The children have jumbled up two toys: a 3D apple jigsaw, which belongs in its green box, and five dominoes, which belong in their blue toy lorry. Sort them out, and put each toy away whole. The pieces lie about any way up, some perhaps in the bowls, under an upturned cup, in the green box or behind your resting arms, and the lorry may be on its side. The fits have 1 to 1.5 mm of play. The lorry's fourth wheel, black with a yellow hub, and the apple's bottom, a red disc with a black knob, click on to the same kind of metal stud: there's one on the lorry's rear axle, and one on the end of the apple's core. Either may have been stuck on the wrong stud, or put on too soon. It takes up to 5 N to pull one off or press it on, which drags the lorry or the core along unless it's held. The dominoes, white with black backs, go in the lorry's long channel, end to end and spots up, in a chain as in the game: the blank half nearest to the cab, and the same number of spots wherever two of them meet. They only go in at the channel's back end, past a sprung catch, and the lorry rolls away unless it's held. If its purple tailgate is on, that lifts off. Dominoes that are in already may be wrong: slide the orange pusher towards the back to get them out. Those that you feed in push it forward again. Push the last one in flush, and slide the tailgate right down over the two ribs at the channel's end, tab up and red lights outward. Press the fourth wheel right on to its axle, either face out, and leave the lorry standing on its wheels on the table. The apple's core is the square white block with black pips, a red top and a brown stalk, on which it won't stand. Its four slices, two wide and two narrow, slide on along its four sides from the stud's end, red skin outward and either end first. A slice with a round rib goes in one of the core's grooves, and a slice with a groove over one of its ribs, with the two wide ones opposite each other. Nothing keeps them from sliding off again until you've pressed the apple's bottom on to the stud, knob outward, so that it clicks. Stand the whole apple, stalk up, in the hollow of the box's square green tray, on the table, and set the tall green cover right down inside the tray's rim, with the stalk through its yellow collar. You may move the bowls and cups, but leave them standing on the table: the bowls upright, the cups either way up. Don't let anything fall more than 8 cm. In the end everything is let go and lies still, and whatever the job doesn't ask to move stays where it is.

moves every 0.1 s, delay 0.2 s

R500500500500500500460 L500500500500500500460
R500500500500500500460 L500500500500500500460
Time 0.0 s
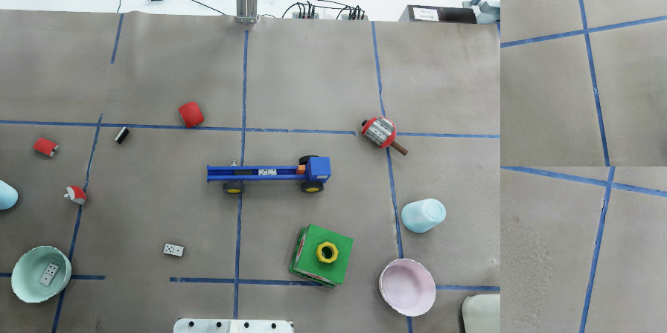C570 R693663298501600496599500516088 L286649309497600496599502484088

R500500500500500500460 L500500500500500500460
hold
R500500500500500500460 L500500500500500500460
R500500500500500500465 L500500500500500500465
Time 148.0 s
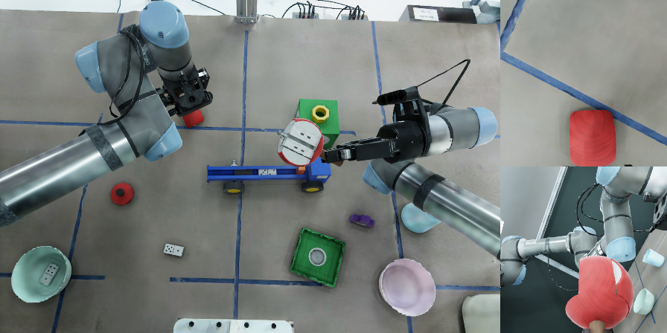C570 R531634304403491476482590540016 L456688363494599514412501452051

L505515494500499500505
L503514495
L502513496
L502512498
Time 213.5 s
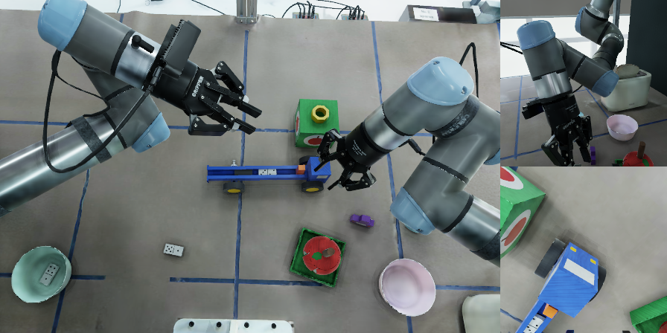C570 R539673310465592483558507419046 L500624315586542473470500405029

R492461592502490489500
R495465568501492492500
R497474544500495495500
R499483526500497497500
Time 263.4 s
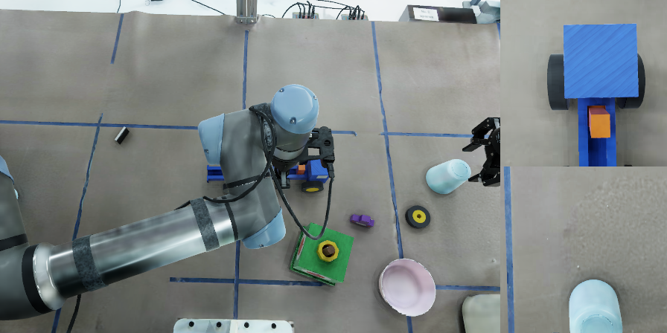C570 R625676316500600500496500400070 L516693316500600501503501400051

L499505500
L500505500
L500505500
L500505500
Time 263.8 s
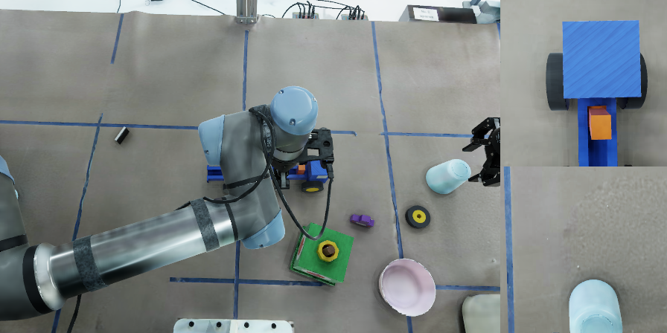C570 R625676316500600500496500400070 L516694316500600501503501400051

L499505500
L499505500
L499504501
L499503501
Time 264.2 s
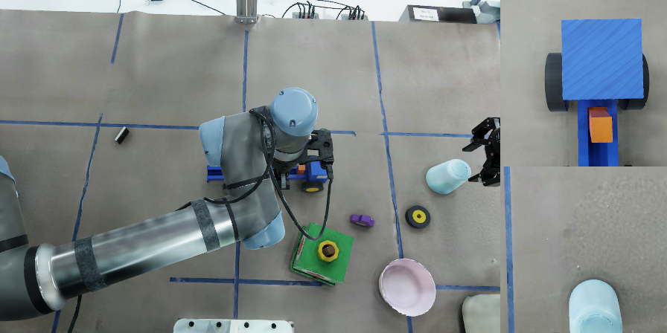C570 R625676316500600500496500400070 L516695316500600501503501400051

L499502500
hold
hold
L499501500500499500460
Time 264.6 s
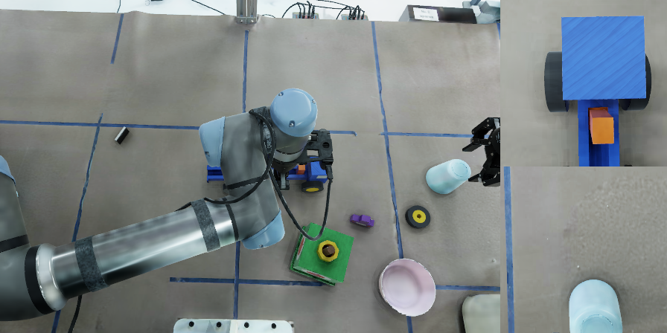C570 R625676316500600500496500400070 L516695316500600501503501400051

L499501500500499500460
L499501500500499500460
hold
L499501500500500500463
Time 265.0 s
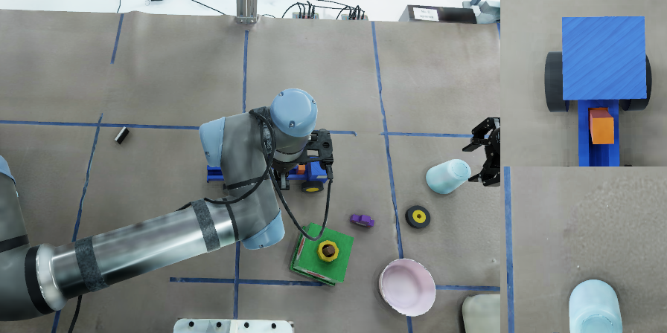C570 R625676316500600500496500400070 L516695316500600501503501400044

L499501500500500500468
L499501500500500500468
L499501500500500500468
hold
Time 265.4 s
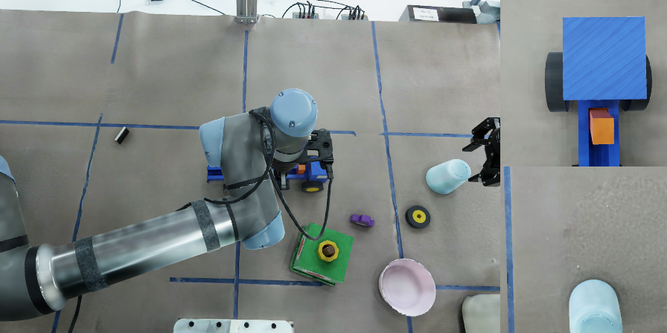C570 R625676316500600500496500400070 L516695316501600501504501400033

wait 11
L499481500500498501490
L499462500500496501490
L499460500500488500490
L500462502500480500490
L500472502500474500490
L500481502500469500490
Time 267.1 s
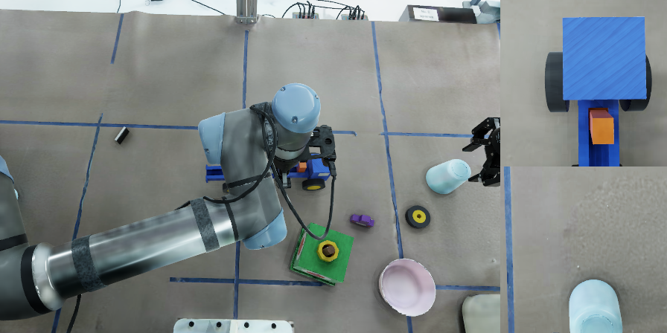C570 R625676316500600500496500400070 L516690316500600501508501400033

L500486502500467500490
L501488502500466499490
L501489502501466499490
L502490501501466499490
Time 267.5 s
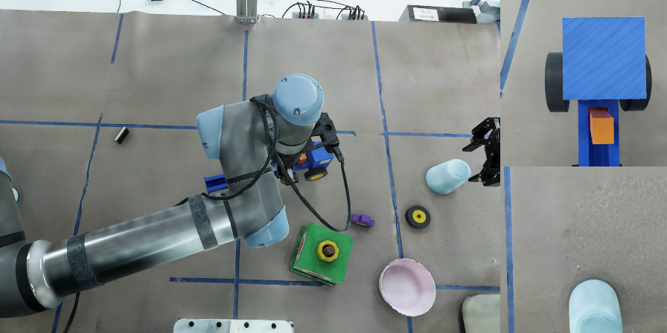C570 R625676316500600500496500400070 L515685316499600501531501405033

L501491501501466499490
L500492502500466500490
L500493502500466500490
L500493502500466500490
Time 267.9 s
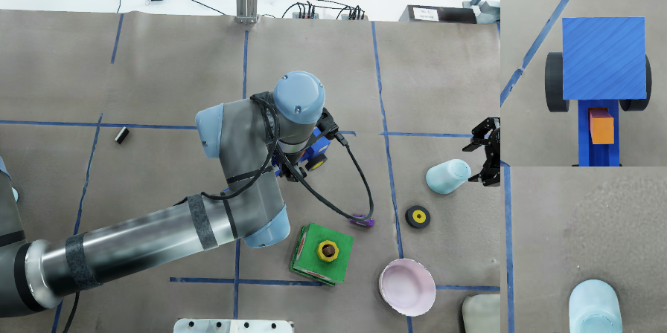C570 R625676316500600500496500400070 L516683316500600501557501418033

L501492502500466500490
L502491501500466499490
L503491501500474499490
L503492502500482499490
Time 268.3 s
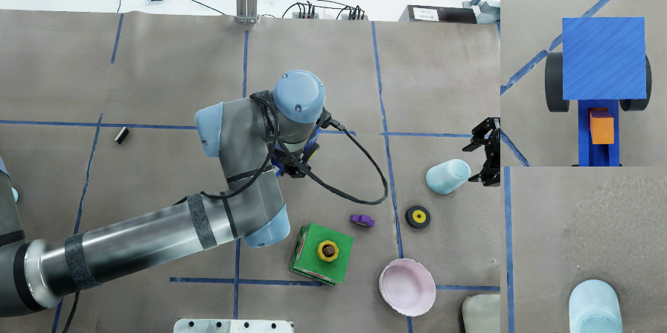C570 R625676316500600500496500400070 L515683316499600501578501437033

L503494502500490499490
L502495502501495500490
L503495502
L503495502
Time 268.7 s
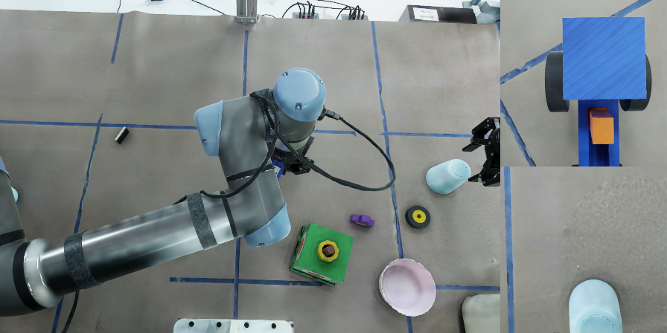C570 R625676316500600500496500400070 L515682316499600500588501452033

L503495501
L502497500
L501498500
hold
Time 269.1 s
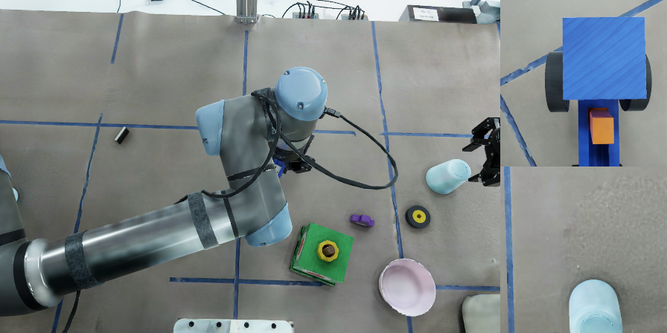C570 R625676316500600500496500400070 L516681317499600501589502454033

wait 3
L499502500499499500490
L497502501499497500490
L493503503499493500490
L488505507500487500490
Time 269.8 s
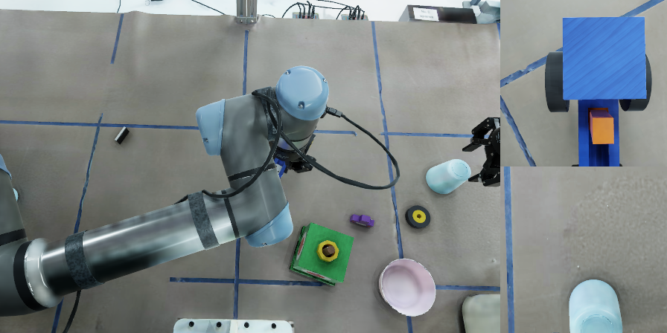C570 R625676316500600500496500400070 L516680316499600501588501453033

L482506510500482500490
L477508512500476500490
L473508514500472500490
L469509516500467500490
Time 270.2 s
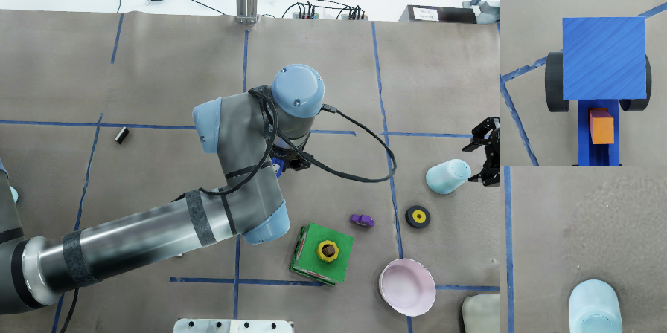C570 R625676316500600500496500400070 L514681318499600501592501461033

L465510517500463500490
L461511518500459500490
L458511519500456500490
L456511520500454500490
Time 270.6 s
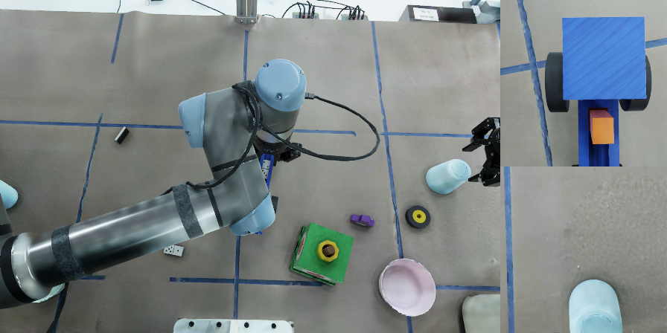C570 R625676316500600500496500400070 L507683321499600500599501486033

L454511520500452500490
L453510520500450500490
L451510520500449500490
L451509520500449500490
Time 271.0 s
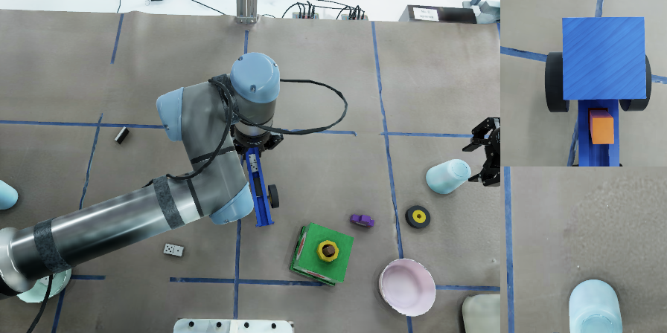C570 R625676316500600500496500400070 L498685326499600500597501524033

L451508519501449500490
L451508519501450500490
L452507517501451500490
L453506516500452500490
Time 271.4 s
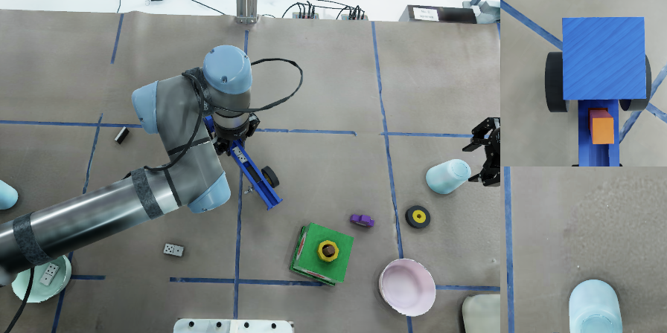C570 R625676316500600500496500400070 L487687331499600500579501562033

L455506515500454500490
L458505514500457500490
L461504512500460500490
L464504511500464500490
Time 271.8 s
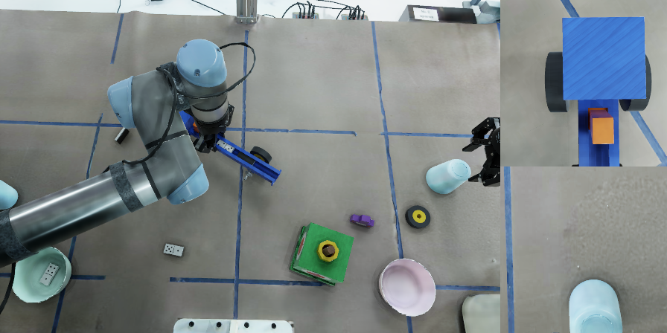C570 R625676316500600500496500400070 L476689335499600500549500587033

L468503509500468500490
L473502508500473500490
L478502506500479500490
L483501504500485500490
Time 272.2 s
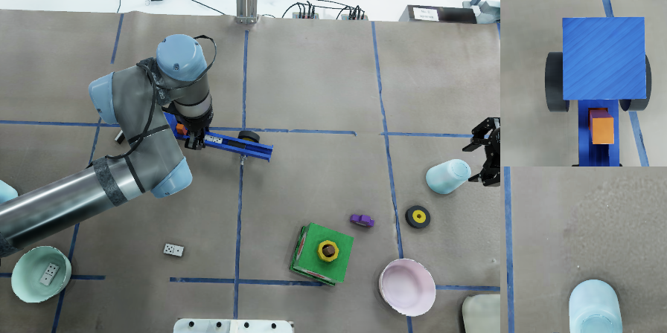C570 R625676316500600500496500400070 L468690338499600500520500598033

L488501503500490500490
L492501502500494500490
L495501501500497500490
L497501501
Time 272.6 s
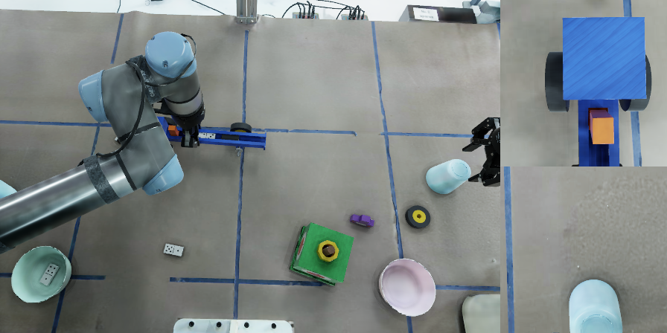C570 R625676316500600500496500400070 L464690339500600500506500600033

L497501501
L498501501
hold
hold
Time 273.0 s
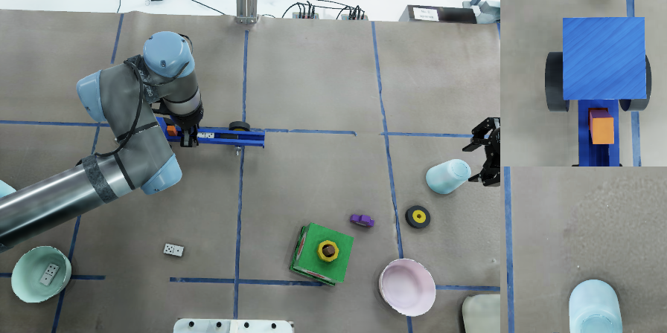C570 R625676316500600500496500400070 L463690339500600500504501600033

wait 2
L500502500
L500504500
L500505500
L500506500
L501506499
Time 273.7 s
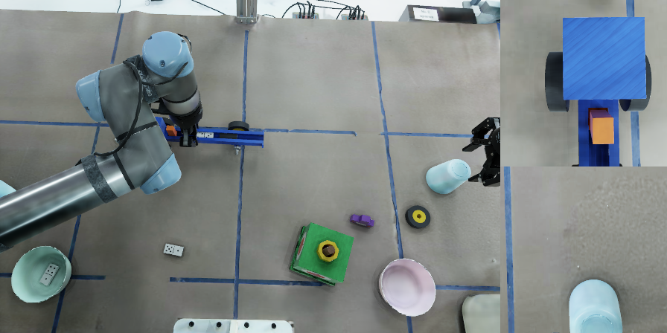C570 R625676316500600500496500400070 L463691339500600500504500600033

L501506499
L502506498
L502506498
L502505498
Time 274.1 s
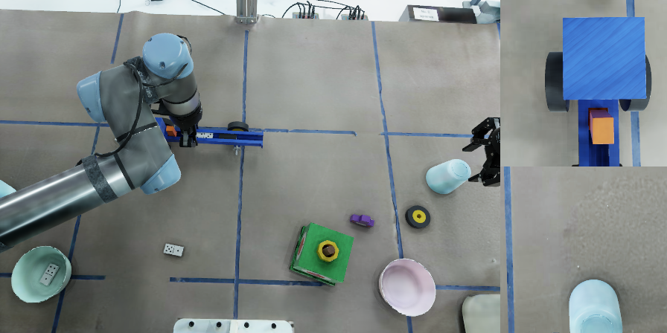C570 R625676316500600500496500400070 L462692340500600500504500600033

L502505498
L502504499
L502504499
L502504499
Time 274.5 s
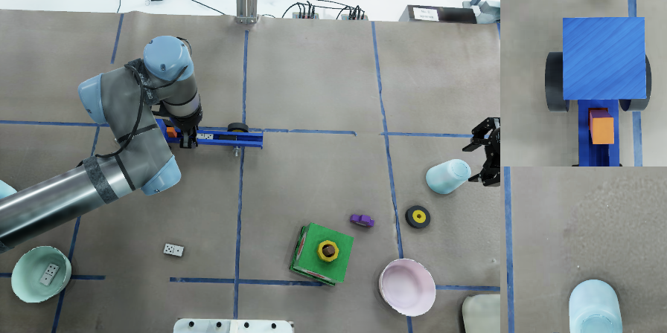C570 R625676316500600500496500400070 L462693339500600500504500600033

L503504498
L503504498
L503504498
L503504499
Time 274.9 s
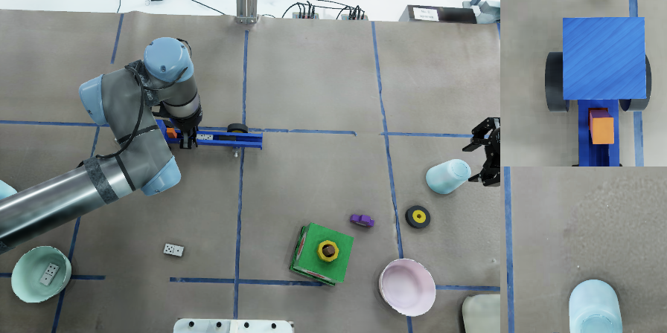C570 R625676316500600500496500400070 L462694339499600500503500600033

L503503499
L503502499
L503501499
L503501498
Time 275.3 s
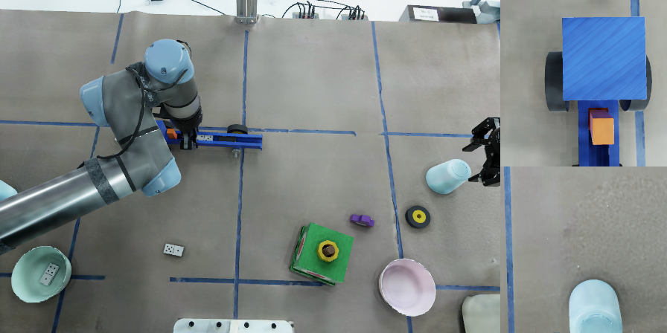C570 R625676316500600500496500400070 L462695339500600500503500600033

L502501498
L502501498
L502501498
L502501498
L502501498
R496477498498497500500 L502501498
R492454495497494500500 L502501498
R481439490494487501500 L502501498
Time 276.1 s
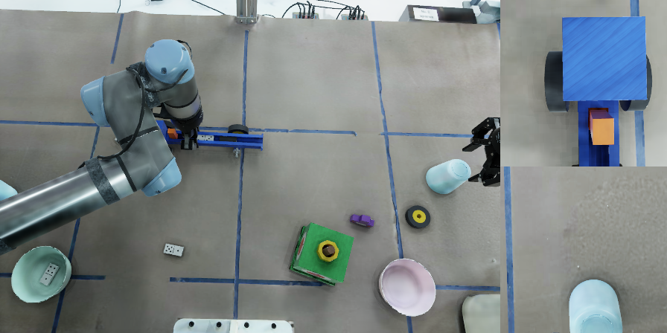C570 R625676316500600500496500400070 L462695339500600500504500600033

R471431484492481502500 L502501498
R464430480489476502500 L501501498
R459431476488473503500 L501501498
R467448481490478502500 L501501498
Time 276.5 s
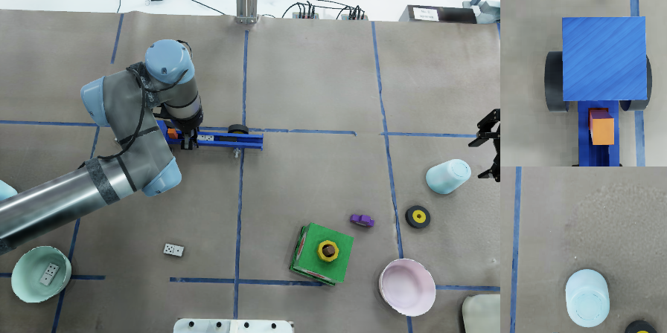C570 R621664314499600496505496400070 L463695339500600500504500600033

R477464486493485502500 L501501498
R487479492496491501500 L501501498
R493489496498496501500 L501501498
R496494499 L501501498
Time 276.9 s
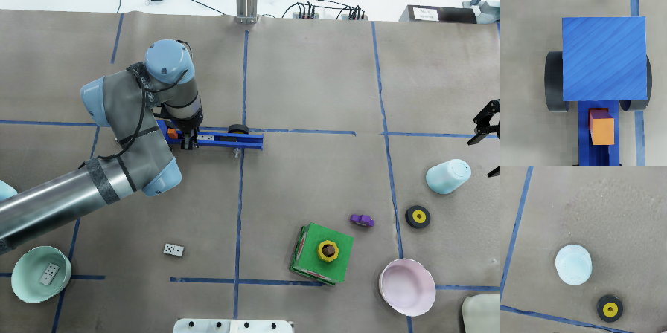C570 R613651310499599487524488404070 L463695339500600500504500600033

R498497500 L501501498
R499498500 L501501498
L501501498
L501501498
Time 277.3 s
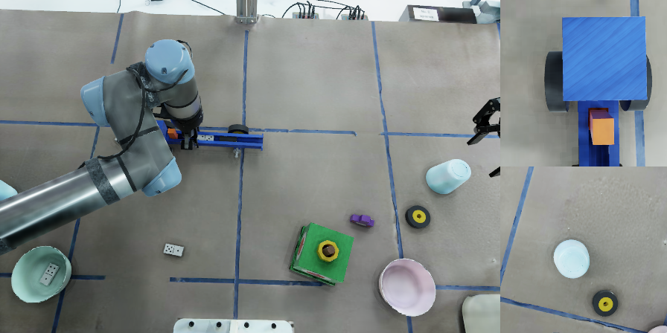C570 R612649309499599486526486405070 L463695339500600500504500600033

L501501498
L501501498
R500502500500499499500 L501501498
R501504501499497499500 L501501498
R501508501498494499500 L501501498
R500513501496490500500 L501501498
R500518501494486500500 L501501498
R499522501492482501500 L501501498
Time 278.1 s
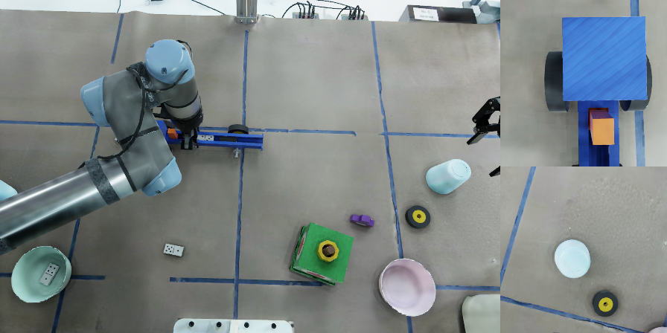C570 R612649309500599485528486405070 L463695339500600500504500600033

R498526501491479501500 L501501498
R498529500489475502500 L501501498
R497532500487472502500 L501501498
R497534499486470504500 L501501499
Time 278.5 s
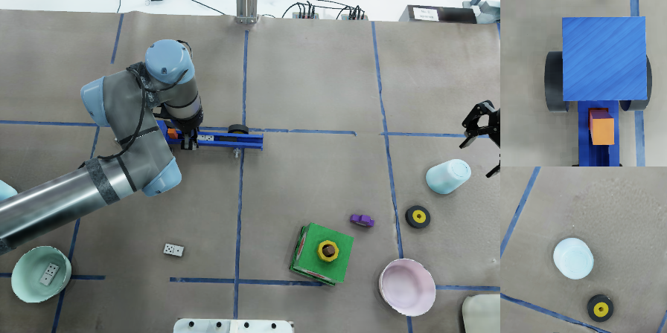C570 R612654310501598480541481411070 L463695339500600500504500600033

R496536498484468505500 L501501498
R495537497483466506500 L501501498
R494537496482465508500 L501501498
R492537495481465509500 L501501498
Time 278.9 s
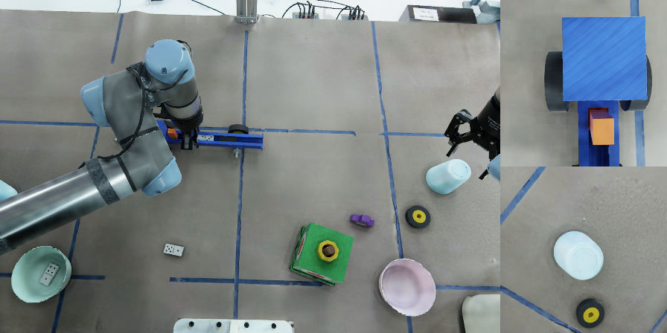C570 R611662310505595470562473426070 L463695339500600500504500600033

R491536494481465510500 L501501498
R490534493480465512500 L501501498
R489532492480466513500 L501501498
R489530491480467514500 L501501498
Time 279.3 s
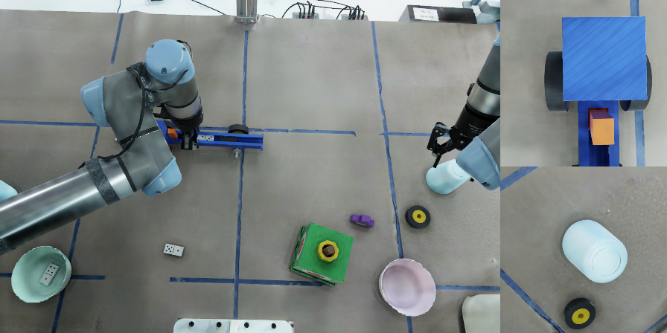C570 R610671309509590458582470452070 L463695339500600500504500600033

R488528490480469515500 L501501498
R487526489481470515500 L501501498
R487524489481472515500 L501501498
R487522489482475515500 L501501498
